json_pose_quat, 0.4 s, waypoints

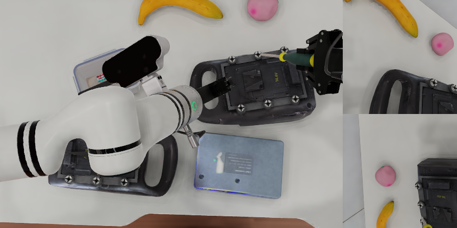R 382 -151 241, 45 31 -83, -87 -3 -49, 19. L 371 -20 136, 45 -37 -81, 24 -82 51, 41. Camera 139 9 800, 27 7 -96, 2 -100 -7
{"right": {"position": [0.382, -0.151, 0.241], "rotation": [0.280, -0.715, 0.637, -0.068], "gripper": 0.019}, "left": {"position": [0.371, -0.020, 0.136], "rotation": [0.238, 0.934, 0.181, 0.195], "gripper": 0.041}}

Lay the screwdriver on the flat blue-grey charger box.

{"right": {"position": [0.357, -0.179, 0.220], "rotation": [0.418, -0.682, 0.597, -0.068], "gripper": 0.000}, "left": {"position": [0.365, -0.059, 0.180], "rotation": [0.287, 0.910, 0.284, 0.099], "gripper": 0.040}}
